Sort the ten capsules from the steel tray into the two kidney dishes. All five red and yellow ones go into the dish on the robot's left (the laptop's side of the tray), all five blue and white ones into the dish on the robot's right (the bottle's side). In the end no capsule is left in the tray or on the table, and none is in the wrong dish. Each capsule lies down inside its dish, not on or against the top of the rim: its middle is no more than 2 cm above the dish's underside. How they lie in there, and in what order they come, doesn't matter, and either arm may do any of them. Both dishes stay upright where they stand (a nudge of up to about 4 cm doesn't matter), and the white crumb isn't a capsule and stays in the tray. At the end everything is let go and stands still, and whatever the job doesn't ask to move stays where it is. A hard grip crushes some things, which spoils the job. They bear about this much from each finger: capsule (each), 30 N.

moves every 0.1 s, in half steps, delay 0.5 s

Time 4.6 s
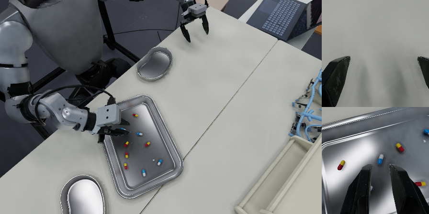C563 R477626294577564508507504400021e406606303 L538627397540565436413504450082e477596425

R530552498498508501500
R537568495498510501500
R526560494497508503500
R519548495
R510528497
R504514499
R503502500500498500485
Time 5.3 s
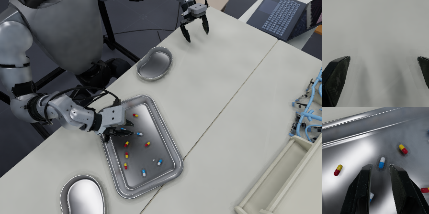C563 R481631294577564506504504400021e408608305 L538627397540565436413504450082e477596425

R501500502500498500485
R501500502500498500494
hold
hold
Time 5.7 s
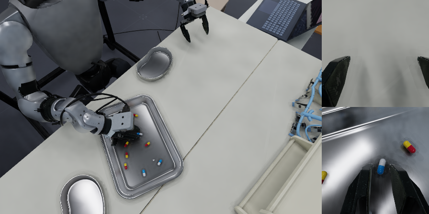C563 R484639294576565503501503400021e410610307 L538627397540565436413504450082e477596425

hold
R497484500
R497468500
R492450499
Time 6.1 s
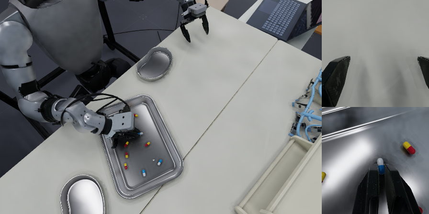C563 R484639294576565503502503400008e410610307 L538627397540565436413504450082e477596425

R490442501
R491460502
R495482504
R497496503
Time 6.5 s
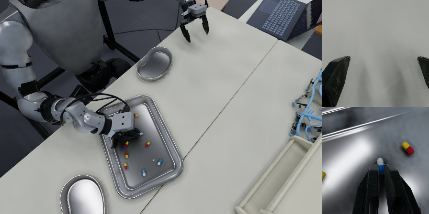C563 R484638293576565503502502400008e410610307 L538627397540565436413504450082e477596425

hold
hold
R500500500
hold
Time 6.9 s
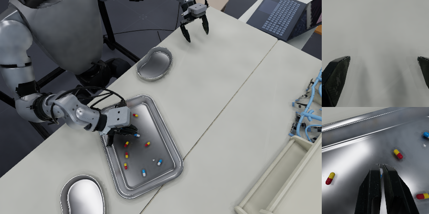C563 R483630293576565502502501400004e411608305 L538627397540565436413504450082e477596425

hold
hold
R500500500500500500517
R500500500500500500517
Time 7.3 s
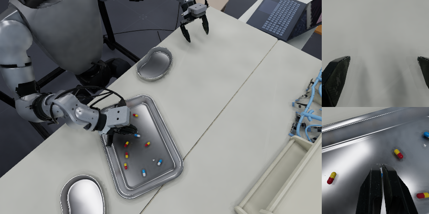C563 R482630293576565502502501400004e411608305 L538627397540565436413504450082e477596425

R500500500500500500510
hold
hold
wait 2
R493524495500504500500
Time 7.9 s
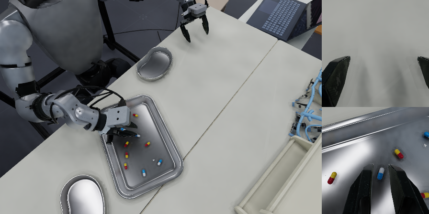C563 R482630293576565502502502400019e411608305 L538627397540565436413504450082e477596425

R488548489502506499500
R498554491
R510544497
R511526501
R504514502
R501506502498500501487
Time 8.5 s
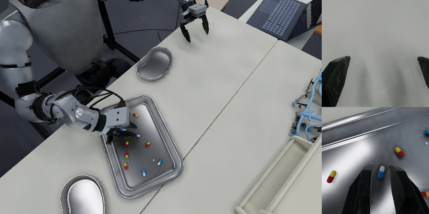C563 R481632293576565503501503400020e410608305 L538627397540565436413504450082e477596425

R501504504500500500487
R501504504500500500494
R501502504
hold
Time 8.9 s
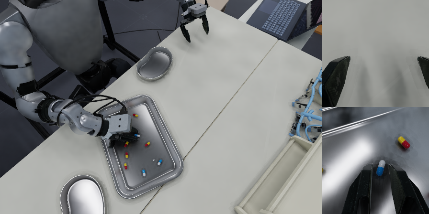C563 R482639292576564502500504400020e409610308 L538627397540565436413504450082e477596425

hold
R497486503
R496470501
R493450501
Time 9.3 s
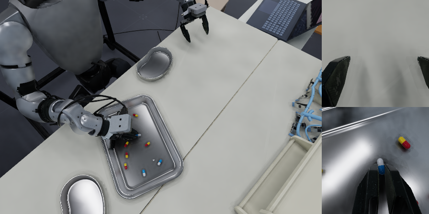C563 R482639292577564502499504400008e409610308 L538627397540565436413504450082e477596425

R492436496
R494454500
R496478498
R499492498
R500492497
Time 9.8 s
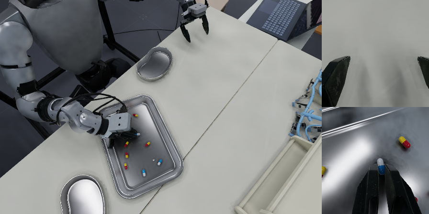C563 R482638293576565502499503400008e409610308 L538627397540565436413504450082e477596425

R502492499
R500494497
R502494499
R502496499
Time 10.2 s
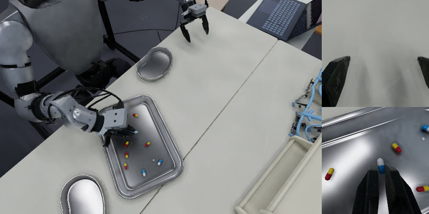C563 R481631292576565501499503400008e409608306 L538627397540565436413504450082e477596425

hold
hold
hold
R496498493 L489498481500504500460
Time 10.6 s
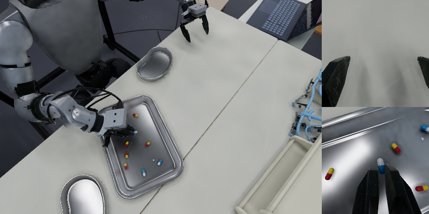C563 R480630292576565501498503400008e409608305 L538627397540565436413504450082e477596425

R490496485498502501500 L478496464501508502460
R485496479 L468494446501514502460
R481498477501504502500 L463492440500514503472
R479500475503504503500 L459494435500516503484
R478500474503506503500 L456494432500516503495
